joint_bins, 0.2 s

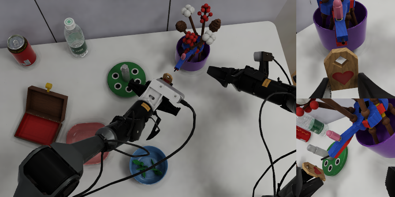R joints -21 106 -47 -85 -62 90, 400 -249 158, 61 70 -36, 25 -61 -76, 85. L joints -49 122 -69 -29 -21 26, 396 -95 111, 68 -54 -49, -64 -77 -4, 29. Camera 17 -1 1018, 35 -4 -94, -12 -99 0

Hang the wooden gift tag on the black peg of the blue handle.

128 128 128 128 128 128 203 126 131 126 125 127 127 58
